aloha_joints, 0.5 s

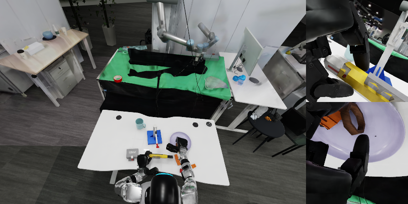R joints -40 -19 26 53 -44 16 -10, 407 -155 42, 16 17 -97, 98 6 17, 48, tips -11 55 133, -10 112 130, -48 45 62. L joints -12 32 -63 4 10 21 73, 286 69 80, 64 -41 -65, -72 -3 -70, 27, tips 5 -71 131, 6 -103 130, -40 -46 63. Camera -86 56 1163, 66 2 -75, 5 -100 2
[-0.214, 0.556, -1.102, 0.077, 0.173, 0.371, 1.279, 0.27, 0.005, -0.071, 0.131, 0.006, -0.103, 0.130, -0.040, -0.046, 0.063, -0.697, -0.328, 0.459, 0.923, -0.760, 0.273, -0.170, 0.47, -0.011, 0.055, 0.133, -0.010, 0.112, 0.130, -0.048, 0.045, 0.062]

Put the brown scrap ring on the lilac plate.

[-0.266, 0.747, -1.080, 0.027, 0.101, 0.229, 1.100, 0.00, 0.005, -0.071, 0.131, 0.006, -0.104, 0.130, -0.040, -0.046, 0.063, -0.640, -0.403, 0.467, 0.662, -0.771, 0.374, -0.023, 0.53, -0.011, 0.055, 0.133, -0.010, 0.112, 0.130, -0.048, 0.045, 0.062]
